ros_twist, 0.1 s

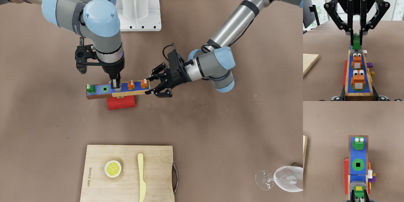R 492 -73 155, 0 -1 -100, -100 -7 0, 18. L 484 37 98, 6 -86 -51, -100 -7 -1, 49. Camera 848 10 803, -39 5 -92, 5 100 4

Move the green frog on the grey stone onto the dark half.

right_twist: {linear: {x: 0.000, y: 0.000, z: 0.019}, angular: {x: 0.00, y: 0.00, z: 0.00}}
right_gripper: {position: 0.000}
left_twist: {linear: {x: 0.000, y: 0.000, z: 0.000}, angular: {x: 0.00, y: 0.00, z: 0.00}}
left_gripper: {position: 0.009}
